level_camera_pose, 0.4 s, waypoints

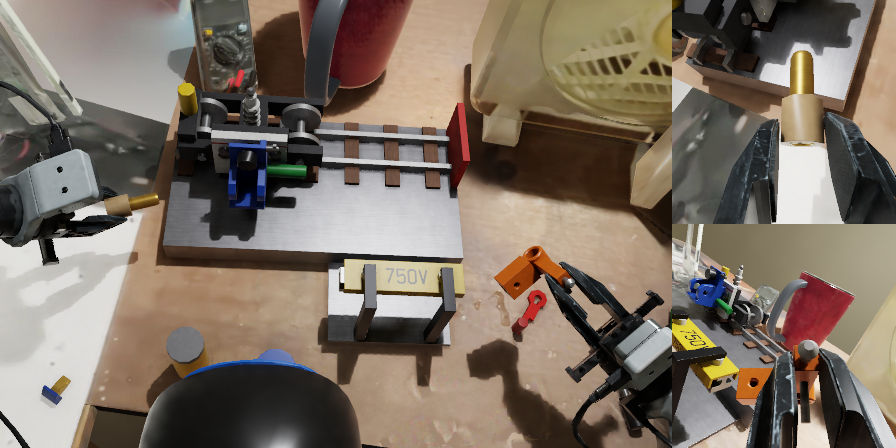R 262 554 246, -65 -13 75, 72 -41 56, 12. L -181 627 338, 66 64 40, 33 24 -91, 22. Camera 716, 8 88 47, 100 -9 0
R566638311435487575572459556012 L455657335566564540533524409022

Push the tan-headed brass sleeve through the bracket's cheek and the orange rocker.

R551634326419488558555447565000 L468654342575561527503538408000
